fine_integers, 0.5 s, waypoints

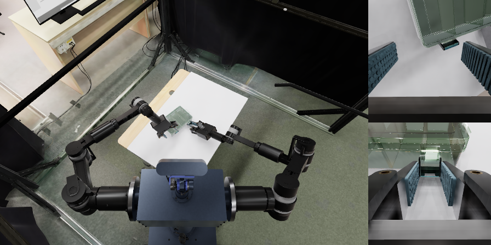R 575 -55 21, 61 60 -52, 70 -71 0, 26. L 486 74 64, 10 -32 -94, 46 -82 34, 77. Camera -182 -7 1366, 50 0 -87, 0 -100 0
57469,-5516,2146,-22747,-9307,-12765,2611,48583,7400,6406,27058,6958,298,7656

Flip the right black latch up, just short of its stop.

57637,-5592,2711,-23927,-9815,-11242,2296,48588,7380,6395,27057,6956,297,7762
